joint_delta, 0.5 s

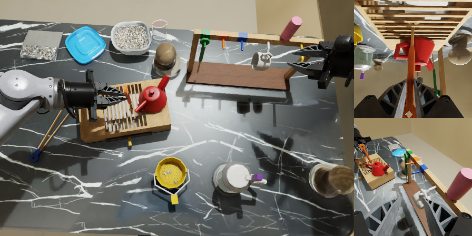R joints 13 -19 -26 -72 68 6 60, 509 -301 292, 40 71 -57, 87 -50 0, 32. L joints 37 -27 -15 -84 126 5 53, 439 128 175, 17 -88 -43, 98 19 -2, 10. Camera 164 3 854, 30 -3 -95, 3 -100 4

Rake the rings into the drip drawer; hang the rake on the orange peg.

R500500500500500500500501 L461540476434476435501490
